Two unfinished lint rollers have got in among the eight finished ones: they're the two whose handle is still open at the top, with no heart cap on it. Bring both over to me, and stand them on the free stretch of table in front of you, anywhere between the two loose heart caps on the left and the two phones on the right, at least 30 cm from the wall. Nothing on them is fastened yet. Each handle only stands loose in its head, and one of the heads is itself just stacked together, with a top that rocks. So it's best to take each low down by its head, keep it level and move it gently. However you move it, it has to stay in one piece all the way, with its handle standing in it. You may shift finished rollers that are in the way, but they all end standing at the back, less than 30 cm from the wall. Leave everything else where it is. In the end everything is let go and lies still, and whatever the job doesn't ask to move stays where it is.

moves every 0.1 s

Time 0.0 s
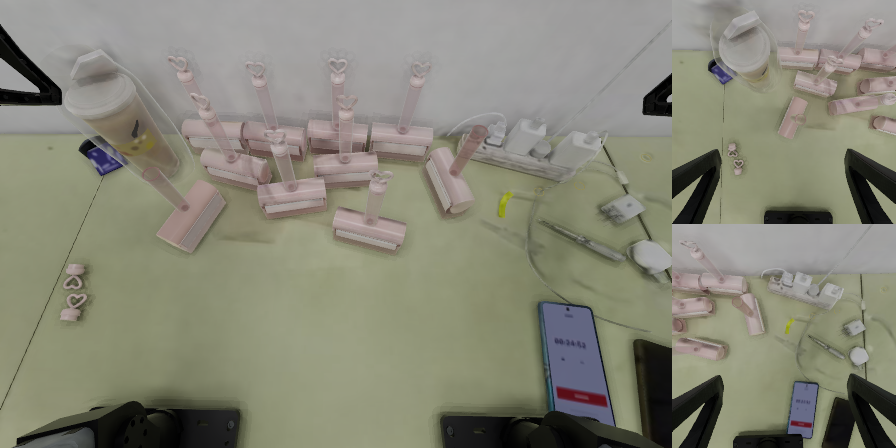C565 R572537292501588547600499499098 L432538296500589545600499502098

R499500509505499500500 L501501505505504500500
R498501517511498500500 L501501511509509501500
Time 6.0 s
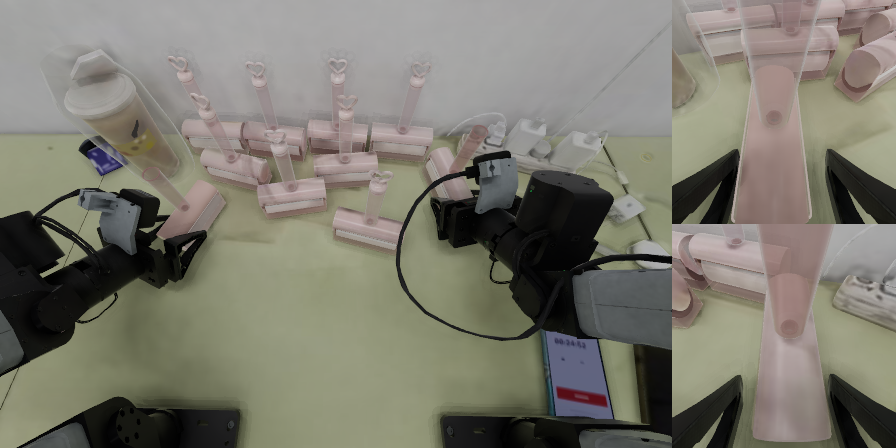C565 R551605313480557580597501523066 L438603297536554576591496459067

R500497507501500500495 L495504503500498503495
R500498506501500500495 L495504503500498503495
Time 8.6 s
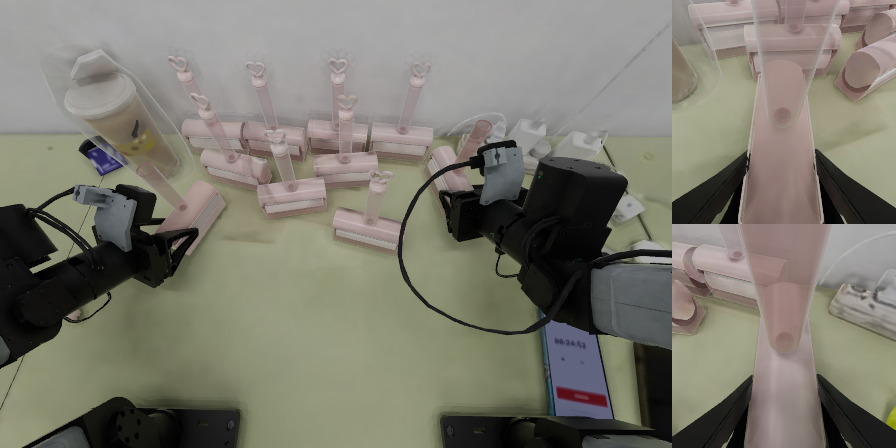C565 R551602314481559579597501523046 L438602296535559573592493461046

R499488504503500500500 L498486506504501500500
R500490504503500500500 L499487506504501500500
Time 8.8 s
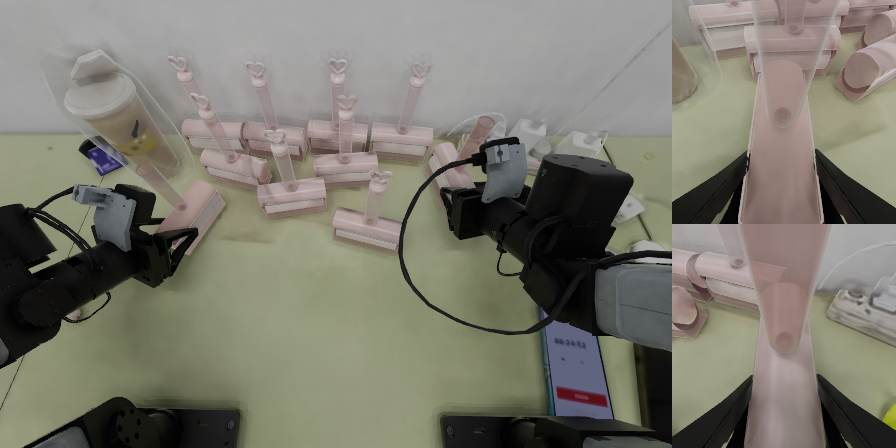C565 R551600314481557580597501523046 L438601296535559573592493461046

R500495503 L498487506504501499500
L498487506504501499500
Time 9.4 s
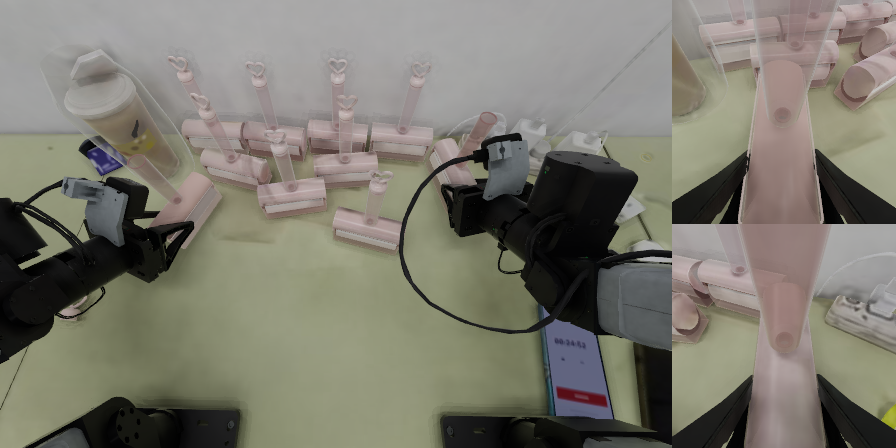C565 R551599315481556580597501523046 L437598298535556575592495461046

hold
hold
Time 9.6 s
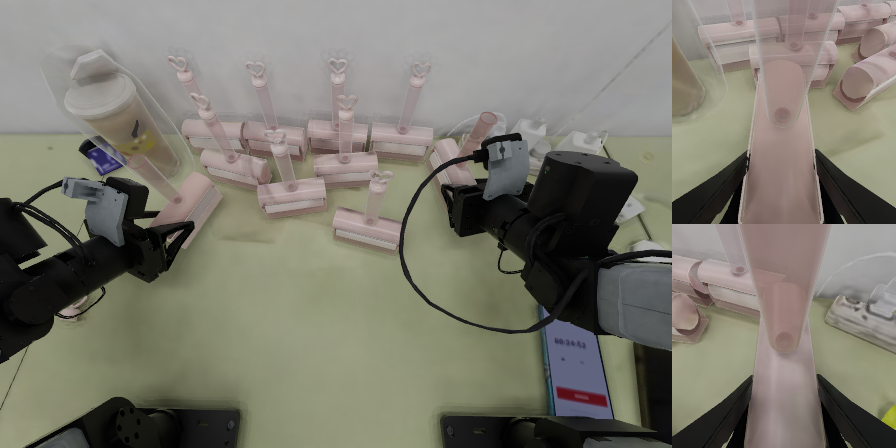C565 R551599315481556580597501523046 L437598298536556575592495460046

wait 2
R499501497499499500500 L501501499500501500500
R498502494499498500500 L502502497499501499500
R497503489498496500500 L502502494499502499500
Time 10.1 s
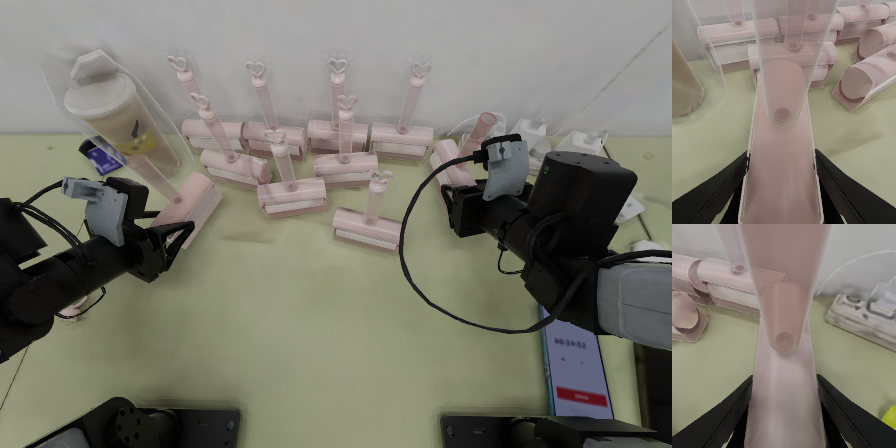C565 R551599315481557580597501523046 L438598297536555575592494460046

R497502484498494500500 L502502491
R496501476498490500500 L503501489499503500500
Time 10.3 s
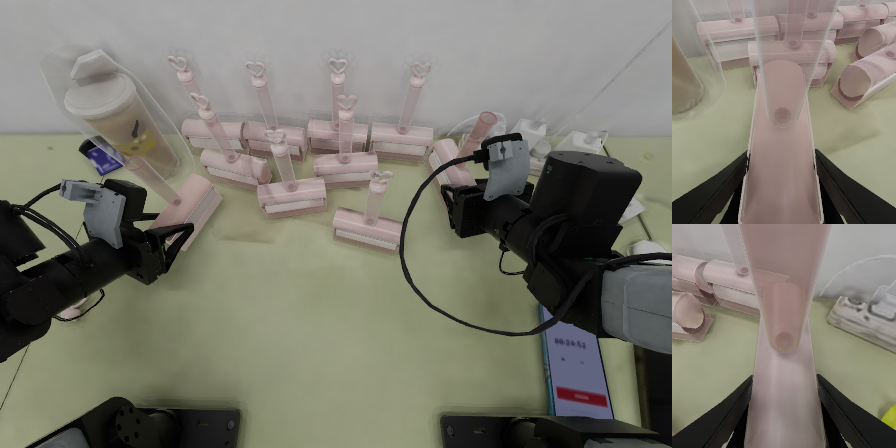C565 R551598314479556580597501525046 L437598297537556575592493460046

R496504469497487500500 L504500487500504500500
R497505464496484500500 L508501485500505500500
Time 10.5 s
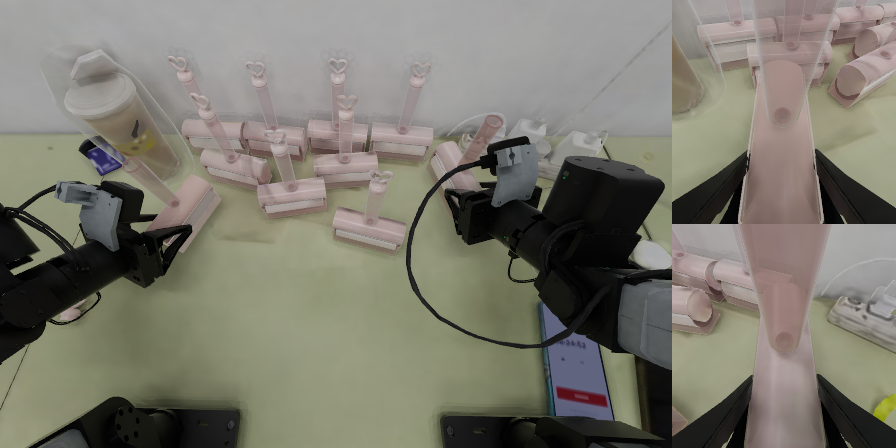C565 R551597312477556580596501528046 L437598296537555575591493460046

R495506461496481501500 L510503484499505500500
R494506459496480501500 L515505483498507500500
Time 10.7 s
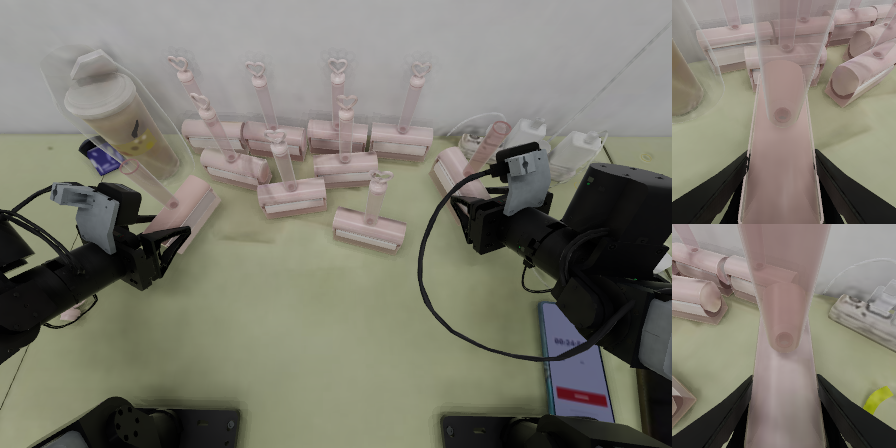C565 R553595307471556578594500534046 L438596294538554575590495457046

R492508457496479502500 L518508481498508499500
R490510456496479502500 L522511478497509499500
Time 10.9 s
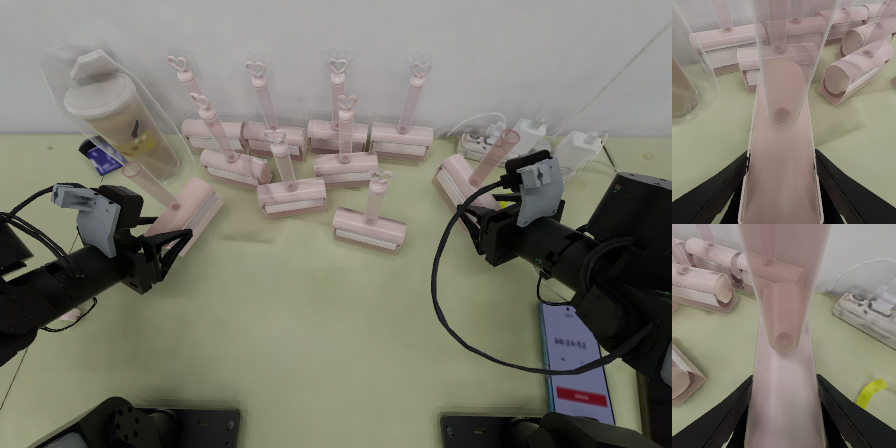C565 R554594303466555576591500541046 L440596293540554574589495455046

R489511455497479502500 L525512476497510499500
R486513454497480503500 L527510476497511499500
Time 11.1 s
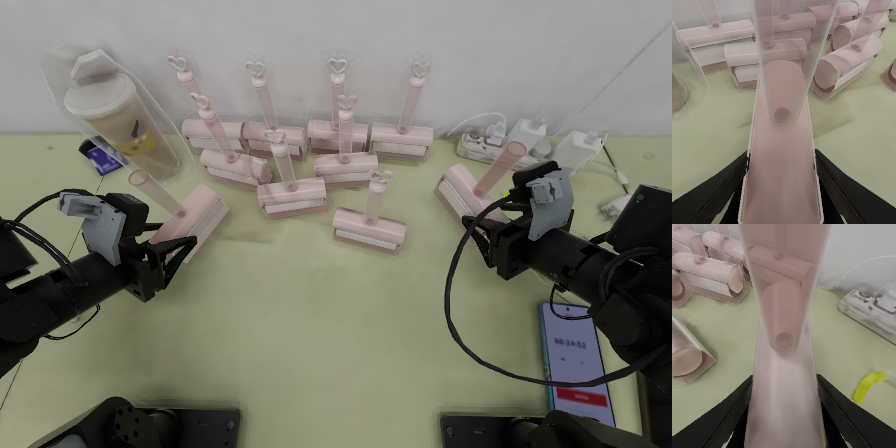C565 R555594299463556574589499545046 L441596291542555573588495453046

R485513454497481503500 L528510476497511499500
R483513455497482503500 L529510475497512498500
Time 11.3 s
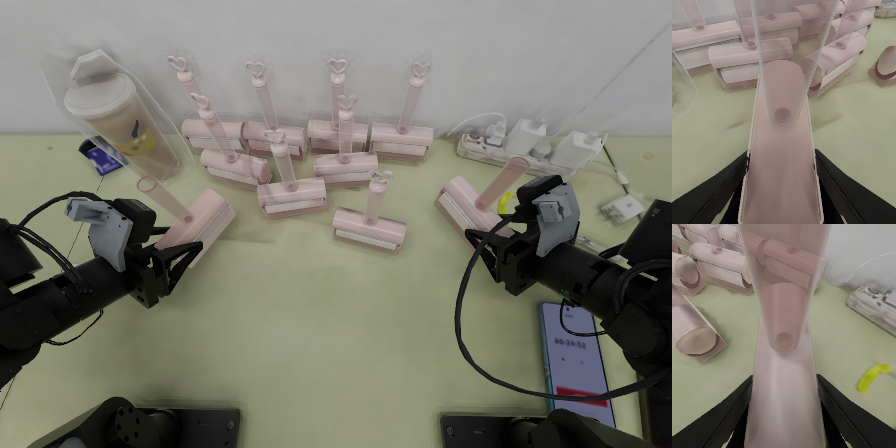C565 R555595293457556571585498552046 L445596288546554570585496448046

R482514456497483504500 L528511475497512498500
R481514457497485504500 L527510475497513498500
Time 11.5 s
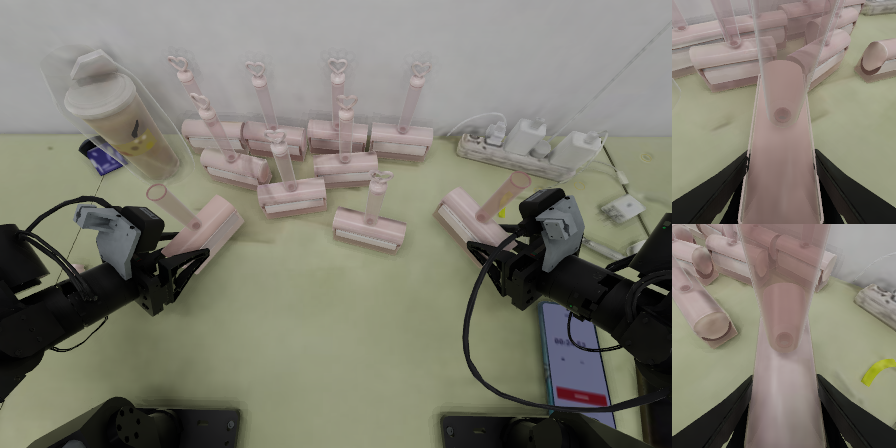C565 R555595290455556570583497556046 L447597287548554569583496445046

R479515458497485505500 L528510476497513498500
R478513460497486505500 L528509476497513499500
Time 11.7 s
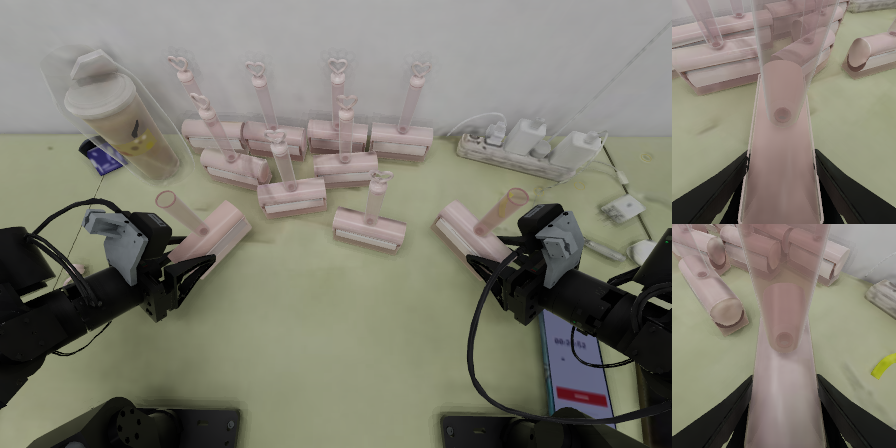C565 R554596286452556567580497560046 L450597285552554566580496440046

R478512462497486506500 L528509476497513499500
R477510464497486506500 L527509477497513499500
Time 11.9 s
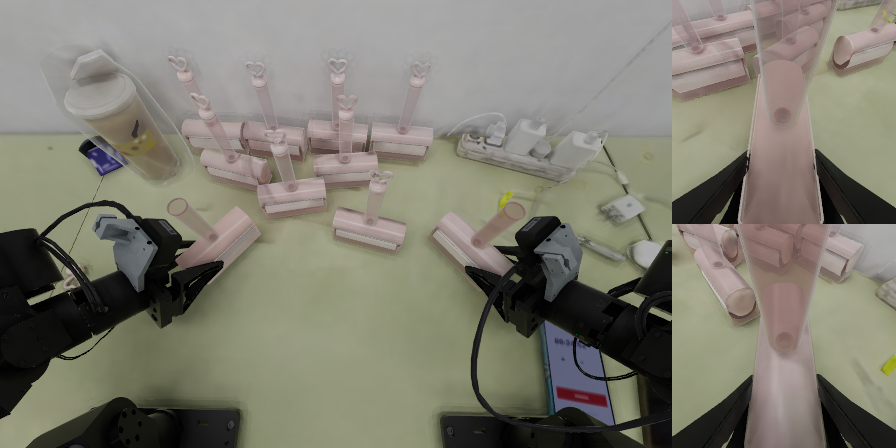C565 R553598281449557564577496564046 L454597282556555562575497434046

R476509465498486506500 L526509478496513498500
R475506467498486507500 L525510478496513498500
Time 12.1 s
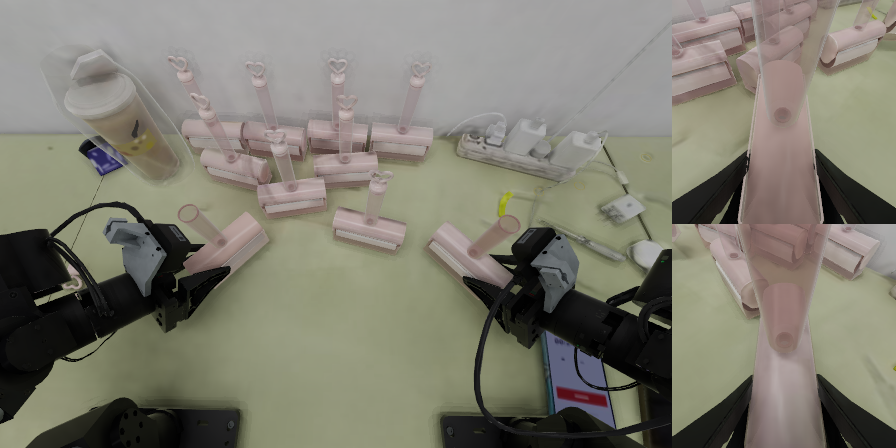C565 R551598278446558561573496568046 L457597280560555559571497430046

R475505468498486507500 L524509478496513498500
R474503469498485507500 L524508479497513498500
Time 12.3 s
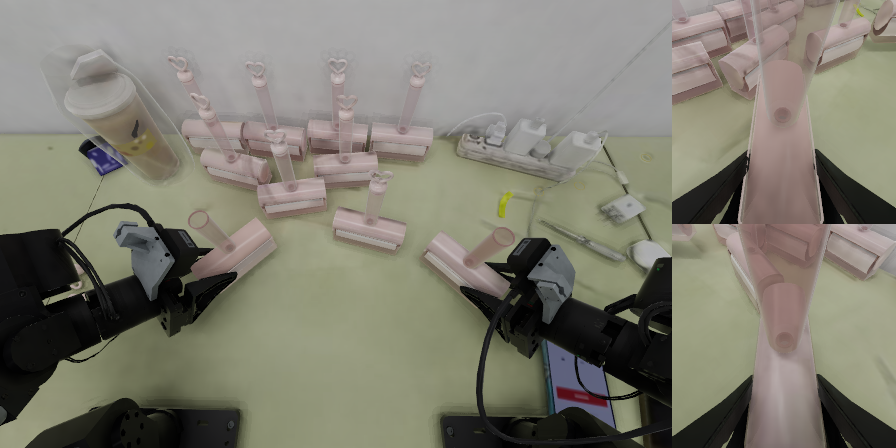C565 R550599275443558558569495572046 L460597279563555555567496426046

R474501471498485508500 L524507479497513498500
R473499474497484508500 L523506479497513499500
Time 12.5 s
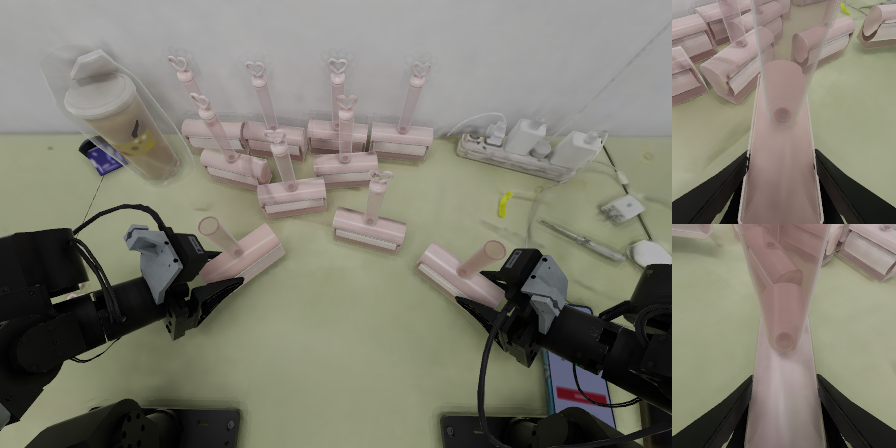C565 R548600272439559554564496577046 L463597277566555551563497422046

R473496477497485508500 L522506479497513499500
R473494482498485507500 L521506478497513499500
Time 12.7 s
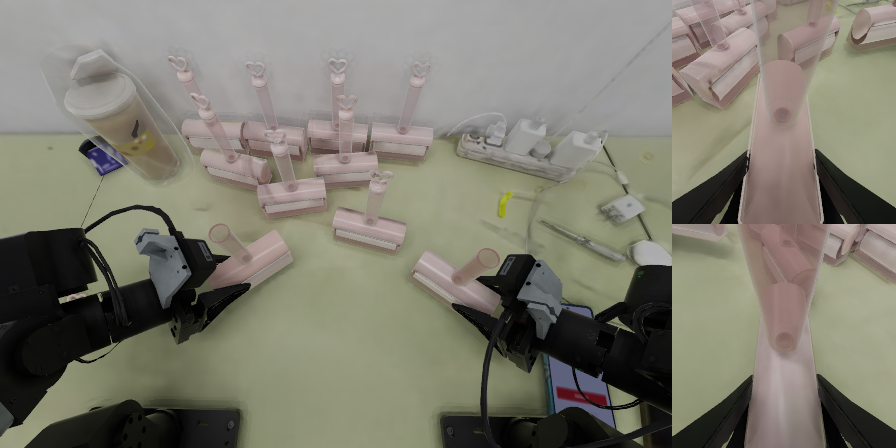C565 R546600270436559549559496581046 L466597275569555547558497419046

R472494483498486508500 L520505478497514498500
R473495486498488508500 L520505478497514498500
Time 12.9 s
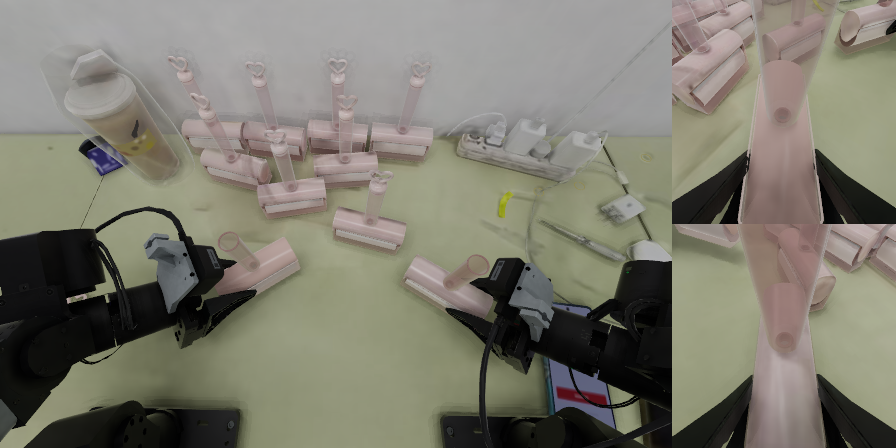C565 R543600269433559545553495585046 L469598273572555542553496415046

R475496487497490508500 L519504477498514498500
R476496488497491508500 L517504478498513499500
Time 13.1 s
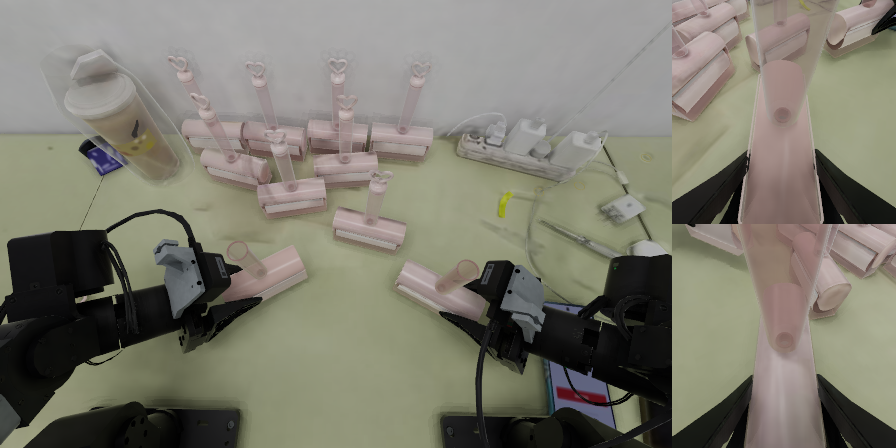C565 R540600268431559541548495588046 L471598271574555538547496412046

R478496489497492508500 L515503479498511499500
R480497489497493508500 L513504481498510499500
